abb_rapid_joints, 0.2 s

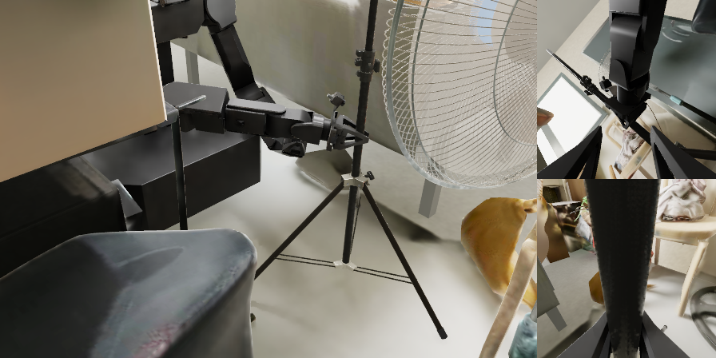R joints -71 -4 70 -36 -63 1 4, 719 133 -257, 76 63 -14, 64 -77 -2, 21. L joints 17 -12 -26 72 -38 37 33, 510 116 -331, 65 -42 63, 33 -59 -73, 48. Camera 1401 -813 394, -61 55 -56, 67 74 0
T_ROB_R: MoveAbsJ [-70.5,-4.5,70.1,-36.1,-62.8,1.5,4.4], vmax, fine, tool0;
T_ROB_R: g_MoveTo 21.4;
T_ROB_L: MoveAbsJ [17.4,-12.5,-26.4,72.1,-38.0,36.8,32.5], vmax, fine, tool0;
T_ROB_L: g_MoveTo 47.6;

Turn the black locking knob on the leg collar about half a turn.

T_ROB_R: MoveAbsJ [-70.5,-4.9,71.1,-35.8,-62.0,2.0,4.3], vmax, fine, tool0;
T_ROB_R: g_MoveTo 0.0;
